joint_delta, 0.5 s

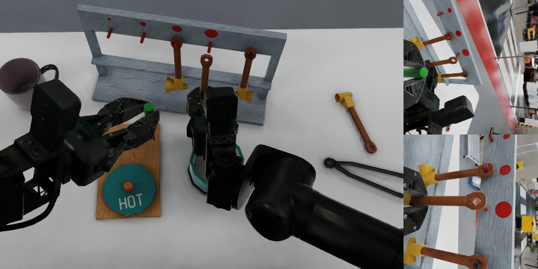R joints -41 -30 70 -97 -66 7 -55, 580 -34 112, 89 10 -44, 9 -100 -4, 13. L joints -49 71 -61 -136 79 24 20, 454 59 268, 64 -62 -45, -69 -72 2, 15. Camera 147 2 865, 41 -4 -91, -2 -100 3

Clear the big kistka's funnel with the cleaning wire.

R495506496520497500515487 L500500500500500500500485
